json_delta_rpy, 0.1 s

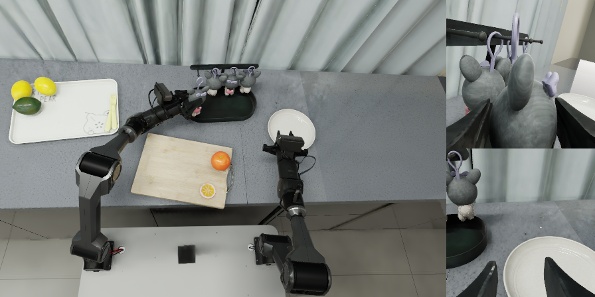R 338 -323 153, 96 -13 -24, -12 -99 6, 30. L 491 -24 138, 50 -86 8, -85 -48 20, 45. Camera -122 -1 984, 43 -12 -89, -4 -99 12

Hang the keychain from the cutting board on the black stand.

{"right": {"grip": 0.28}, "left": {"position": {"x": 2.8, "y": -0.1, "z": -1.8}, "grip": 0.25}}
